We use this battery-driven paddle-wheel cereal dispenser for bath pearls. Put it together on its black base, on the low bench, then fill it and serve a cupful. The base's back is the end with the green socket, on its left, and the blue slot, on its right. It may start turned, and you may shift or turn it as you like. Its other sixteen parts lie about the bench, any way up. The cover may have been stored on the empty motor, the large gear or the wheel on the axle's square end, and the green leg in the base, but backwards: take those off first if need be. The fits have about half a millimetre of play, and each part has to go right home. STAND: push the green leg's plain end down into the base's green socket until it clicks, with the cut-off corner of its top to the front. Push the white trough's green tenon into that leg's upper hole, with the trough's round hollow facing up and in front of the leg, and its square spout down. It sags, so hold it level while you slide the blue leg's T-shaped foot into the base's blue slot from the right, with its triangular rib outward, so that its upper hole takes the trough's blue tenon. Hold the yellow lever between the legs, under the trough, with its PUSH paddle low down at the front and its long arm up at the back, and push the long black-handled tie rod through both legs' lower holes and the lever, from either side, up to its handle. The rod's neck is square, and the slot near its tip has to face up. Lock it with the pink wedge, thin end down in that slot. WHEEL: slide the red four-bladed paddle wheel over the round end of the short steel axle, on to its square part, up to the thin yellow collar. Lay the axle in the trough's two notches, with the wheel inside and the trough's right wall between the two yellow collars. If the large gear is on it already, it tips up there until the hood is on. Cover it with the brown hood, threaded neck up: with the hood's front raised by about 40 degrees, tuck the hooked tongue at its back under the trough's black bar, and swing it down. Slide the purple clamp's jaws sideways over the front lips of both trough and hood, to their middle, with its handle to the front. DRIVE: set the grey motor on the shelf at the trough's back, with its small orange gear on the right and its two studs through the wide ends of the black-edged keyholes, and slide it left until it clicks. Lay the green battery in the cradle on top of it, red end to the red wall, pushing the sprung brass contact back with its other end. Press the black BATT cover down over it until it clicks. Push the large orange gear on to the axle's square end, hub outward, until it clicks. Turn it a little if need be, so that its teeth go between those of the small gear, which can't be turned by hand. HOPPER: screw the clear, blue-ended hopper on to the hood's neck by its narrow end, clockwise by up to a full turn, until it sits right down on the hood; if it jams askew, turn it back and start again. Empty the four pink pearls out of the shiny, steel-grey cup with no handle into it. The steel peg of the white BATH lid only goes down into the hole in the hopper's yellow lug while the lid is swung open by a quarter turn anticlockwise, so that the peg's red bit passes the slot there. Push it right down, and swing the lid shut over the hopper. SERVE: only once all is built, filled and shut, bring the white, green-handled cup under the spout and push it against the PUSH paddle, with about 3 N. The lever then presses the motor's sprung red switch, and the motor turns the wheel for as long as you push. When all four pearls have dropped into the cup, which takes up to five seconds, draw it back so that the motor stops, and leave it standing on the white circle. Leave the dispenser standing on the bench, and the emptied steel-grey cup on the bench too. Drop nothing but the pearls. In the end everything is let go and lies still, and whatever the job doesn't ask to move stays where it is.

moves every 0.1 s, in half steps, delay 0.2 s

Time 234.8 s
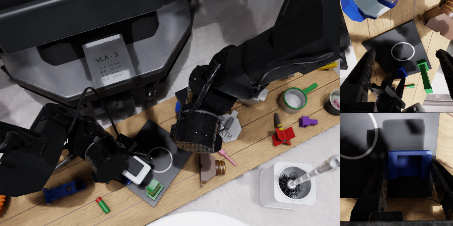C569 R476688283534591476444499417046 L513660303500600501548501412071

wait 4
R501496496501484498490
R501494492501468498490
R500494489500458500490
R495498490499458504490
R496498492499460504490
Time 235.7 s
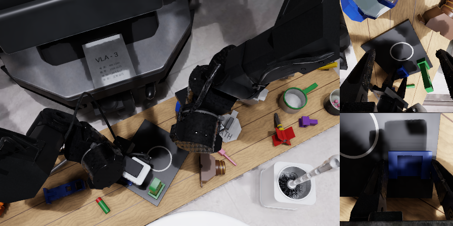C569 R477688282539590482455502410047 L513660303500600501548501412071

R498498493497460503490
R500498494497458503490
R501498496497458503490
R505498498497458503490
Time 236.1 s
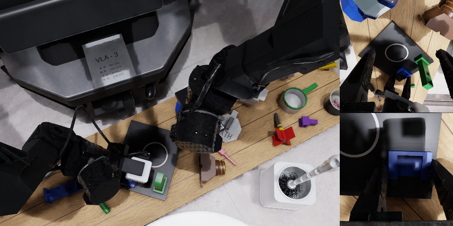C569 R477688281543590493481502402047 L513660303500600501548501412071

R508498501497458503490
R511498510499458504490
R513500517499458502490
R514498520499456502490
